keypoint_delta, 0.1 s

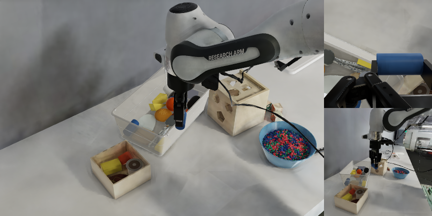R 53 814 919, 0 100 -3, -12 -3 -99, 58. Camera 993, 0 65 76, 100 0 0

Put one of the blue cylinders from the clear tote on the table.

R517499463494498465504502546
